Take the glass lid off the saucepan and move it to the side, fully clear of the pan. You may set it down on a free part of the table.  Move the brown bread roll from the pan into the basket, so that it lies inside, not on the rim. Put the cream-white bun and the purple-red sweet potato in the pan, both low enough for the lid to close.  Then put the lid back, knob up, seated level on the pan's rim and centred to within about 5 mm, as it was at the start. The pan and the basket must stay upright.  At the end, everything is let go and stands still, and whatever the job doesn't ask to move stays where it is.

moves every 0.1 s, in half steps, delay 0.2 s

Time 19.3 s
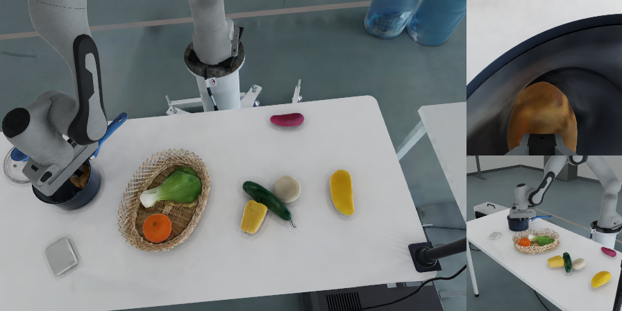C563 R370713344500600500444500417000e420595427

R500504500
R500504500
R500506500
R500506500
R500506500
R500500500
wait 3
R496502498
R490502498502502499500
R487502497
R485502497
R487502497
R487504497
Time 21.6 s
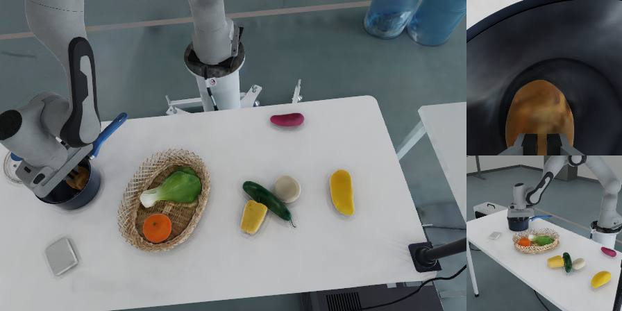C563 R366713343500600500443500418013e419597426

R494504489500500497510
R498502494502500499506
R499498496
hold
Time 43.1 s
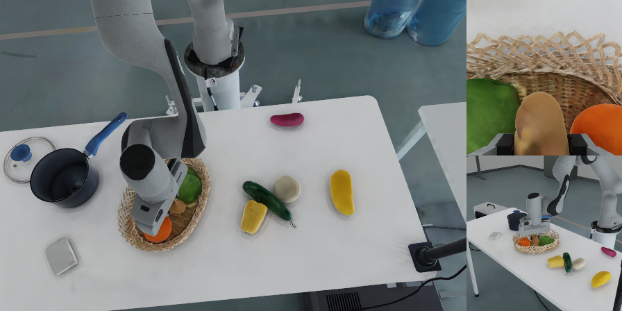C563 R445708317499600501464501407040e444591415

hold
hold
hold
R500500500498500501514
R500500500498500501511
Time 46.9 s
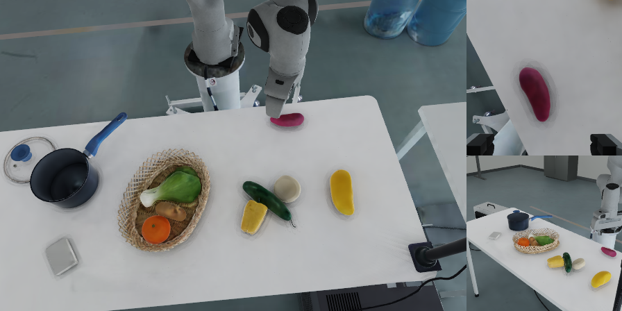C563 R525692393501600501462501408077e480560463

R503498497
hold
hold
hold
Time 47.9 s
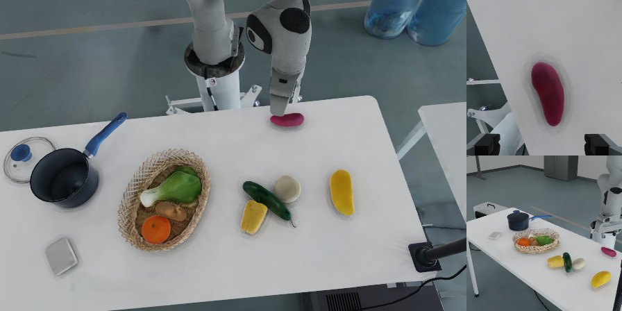C563 R527699397500600500474500403069e479562455

R525546487497474500500
R517532489497484500500
R505528491498492501500
R505526493
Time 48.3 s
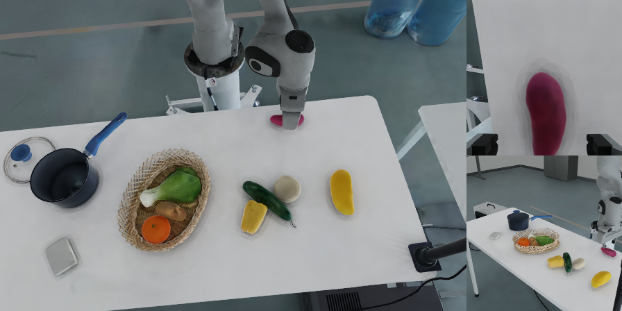C563 R531710393501600501494501400071e476569435

R507526499500496500500
R505518496
R501514494
R503514497
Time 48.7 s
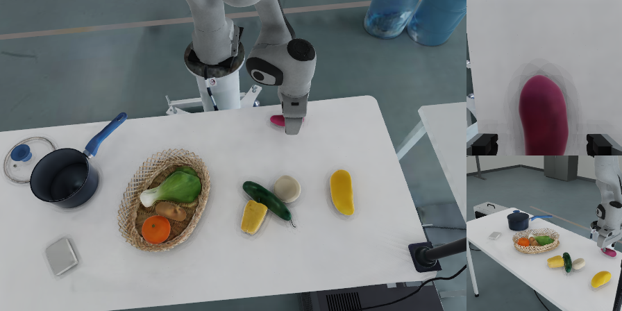C563 R532715393500600501498501400071e477573430

R504516502
R502514499
R502514499
R503510500
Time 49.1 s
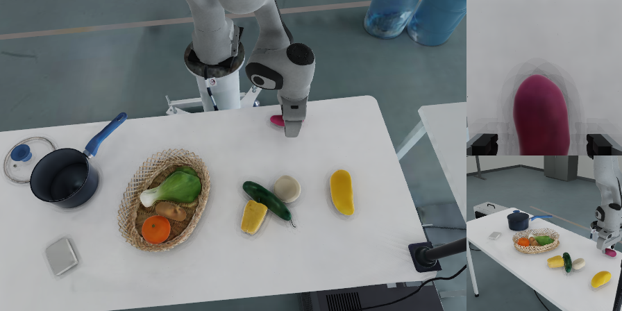C563 R532718392500600501498501400071e478575427

R503504500499500498495
R502498499499500498495
R502498499499500498491
R500498500498500501491
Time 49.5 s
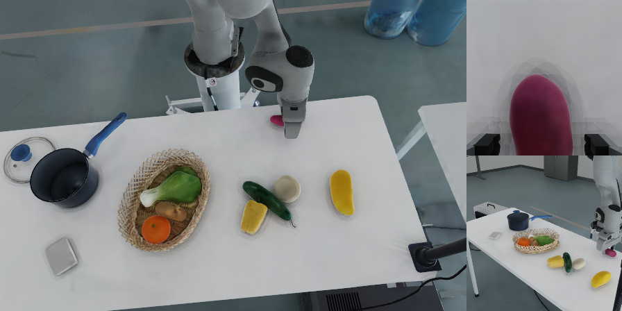C563 R532720392500600501498501400065e479576426

R500498500498500501495
R500498500500500500491
R502500499500500500491
R500500500500500500491
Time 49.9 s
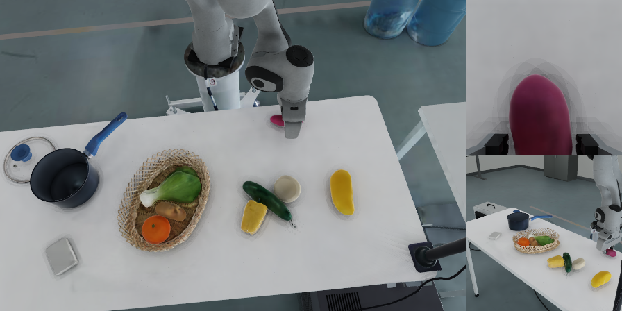C563 R532720392500600500498500400050e479576426

R500500500500500500491
R500500500500500500495
R500500500500500500491
R500500500500500500495
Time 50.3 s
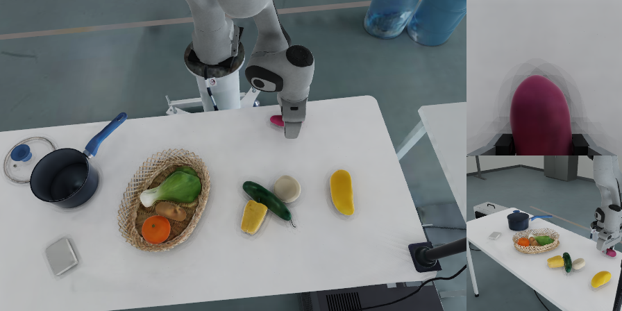C563 R532720392500600500498500400042e479576426

R500500500500500500495
R500500500500500500495
R500500500500500500506
hold
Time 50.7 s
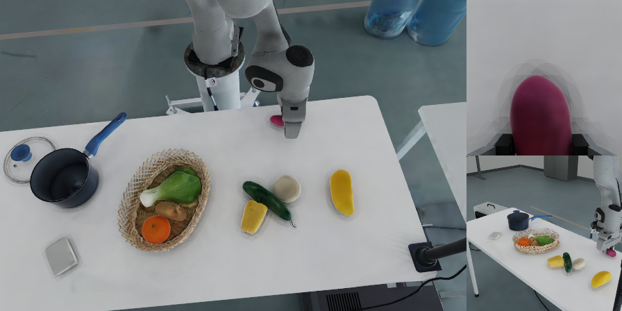C563 R532720392500600500498500400042e479576426

hold
R500462500
R500422500
R486390501
R478390505
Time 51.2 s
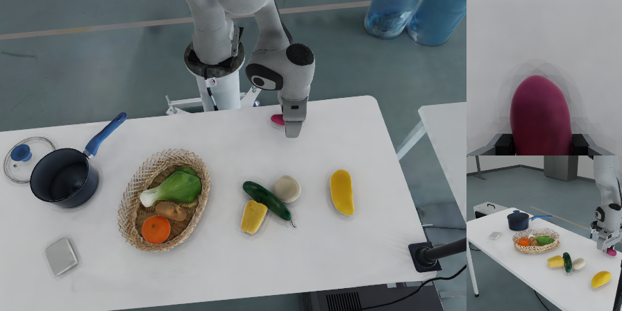C563 R533715392501600500498500400042e478573430

R453406505
R430416503
R414422506e570482683
R411416506e554498673
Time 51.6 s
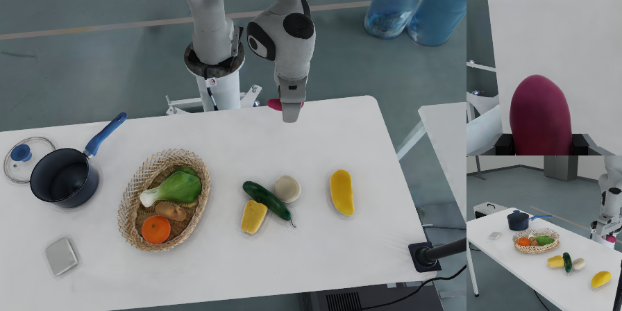C563 R527695391500600499498499400042e478562456

R447442505e525504606
R487484506
R507516502
R499506496
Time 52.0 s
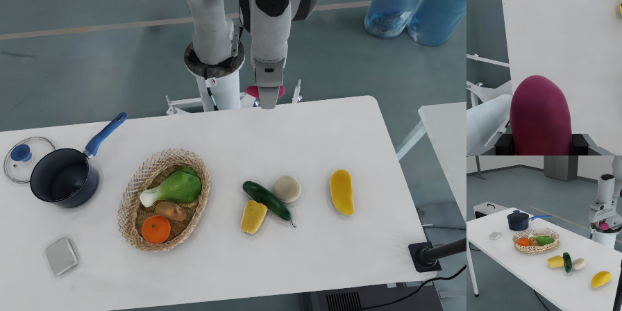C563 R514681392500600499498499400042e487560484

R497498497
hold
R501496494e499500496
R502488475501502494500e493498482
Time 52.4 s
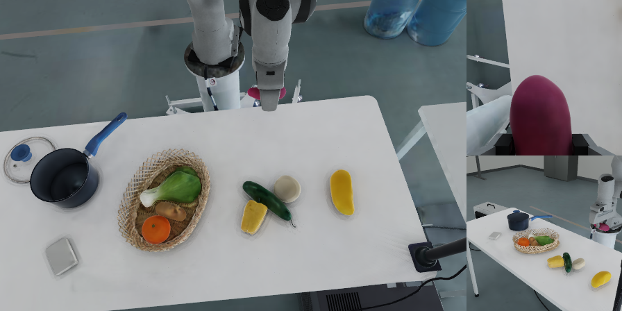C563 R514683392501600500498500400042e486560481

R504476445501504489500e483496460
R497466414503506482500e469494435
R482460387502508480500e458496415
R457456367500512482500e451500409
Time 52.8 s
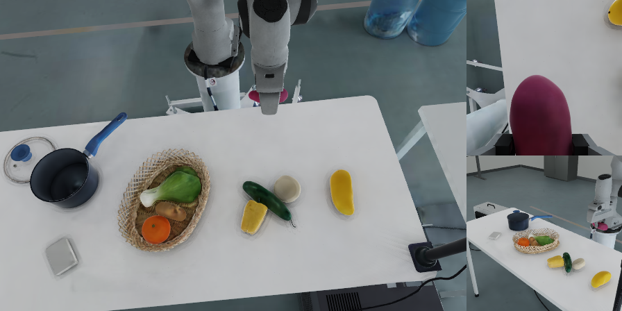C563 R514679385506600499496499400042e484560476

R426458351500514482500e441508401
R387466341499516483500e432516395
R344478339497520487500e424526395
R306492349498522491500e417536400
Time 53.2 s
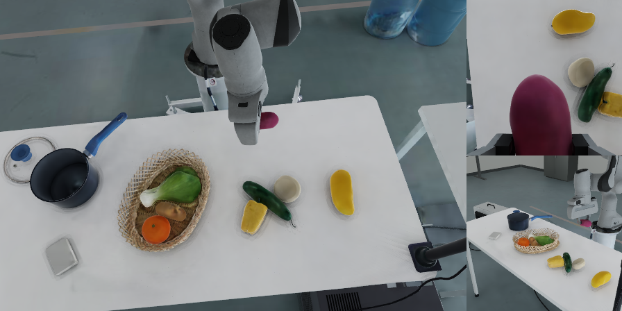C563 R502670356519598497485500401042e473560458

R270508368500524497500e411548405
R244528397501524502500e412558412
R230542430504524507500e411564423
R224552463506524511500e414568436
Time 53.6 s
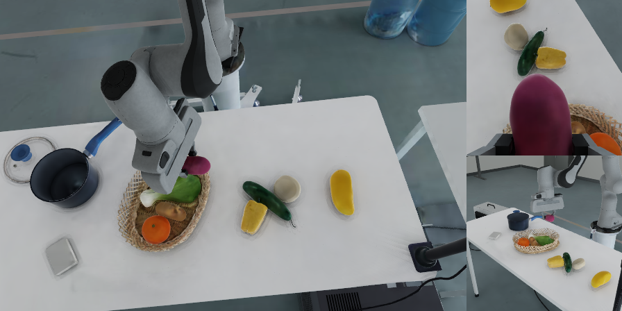C563 R457669326523597491467499406042e456568439

R231556494507520515500e418572448
R254558519510518515500e427570459
R283552539513516515500e436566470
R317544545511512514500e447560476
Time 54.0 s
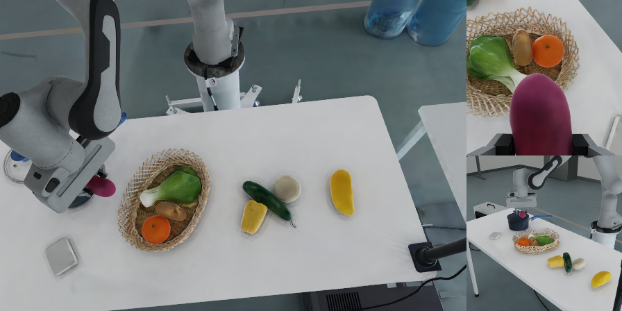C563 R398679322512599492451499413042e438582427

R355536544510508512500e458550483
R398528537508506509500e470538489
R444516520505504506500e484524493
R483508504e495510497
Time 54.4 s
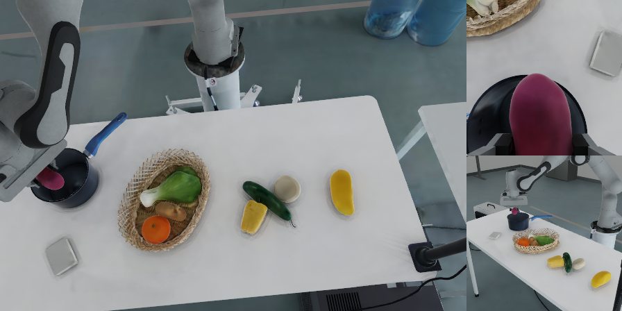C563 R361688332502600499443500418042e428592423

R502504499
R502506499
R498506501
R498506501
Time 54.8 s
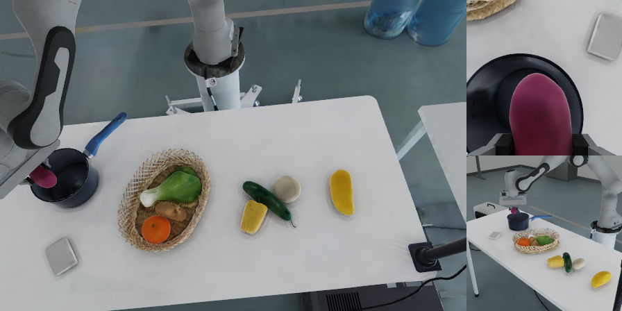C563 R357688333500600500442500418042e426595422

R498506501
R498504501
hold
hold
R499526498497500503500
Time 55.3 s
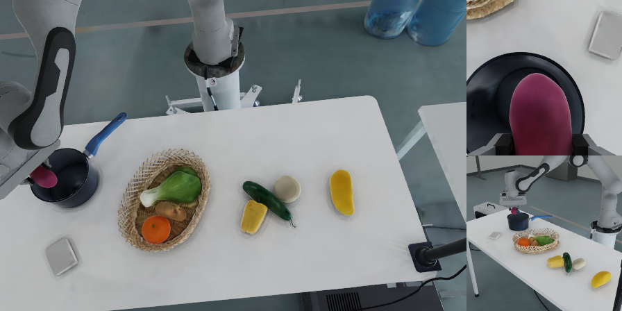C563 R357689333500600500442500419042e425596422

R497552497493498504500
R497570497491498505500
R497564497491500505500
R497548497491500505500
R500542497491500505500
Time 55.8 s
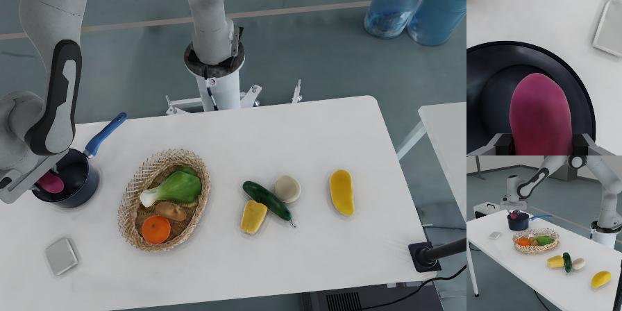C563 R356700333497600496443495418042e424598420

R500524500
R500520500495500504500
R499520498495500504500
R500524500
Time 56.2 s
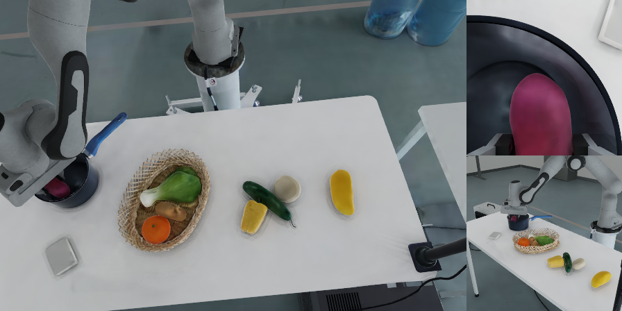C563 R356707332493599491443489419042e423601419

R500524500494500502500
R499512498493500504500
R500514500493500504500
R501514502
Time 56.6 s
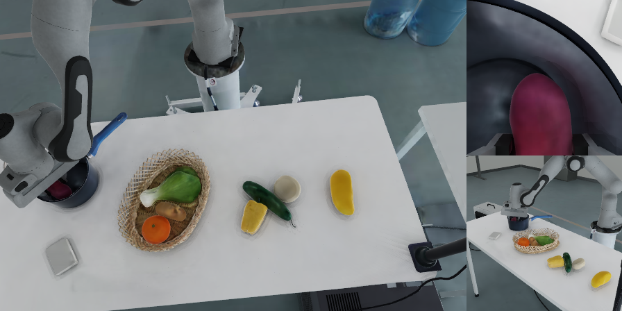C563 R356712332491599487443484419042e423603419

R500512500
R500512500498500501500
R499512498
R500510500
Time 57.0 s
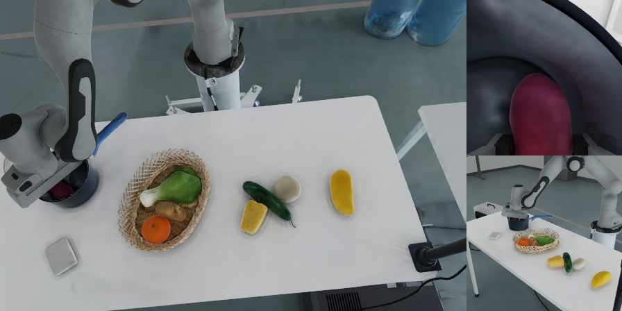C563 R356714332489598485443482420042e422604418

hold
hold
hold
hold
